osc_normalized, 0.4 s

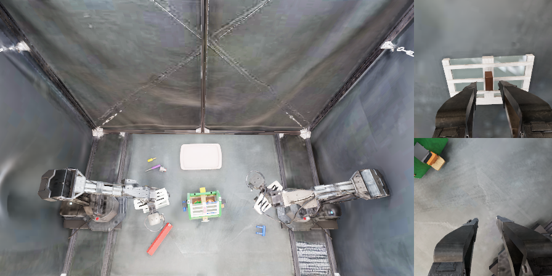R 26 -245 168, 24 24 -94, 71 -70 0, 22. L 28 232 42, 2 0 -100, -33 94 0, 27. Camera -208 8 1243, 44 -2 -90, 0 -100 3

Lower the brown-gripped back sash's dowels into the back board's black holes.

[0.000, 0.000, 0.000, 0.000, 0.000, 0.000, 0.29, 0.004, -0.002, -0.070, 0.000, 0.000, 0.000, 0.14]
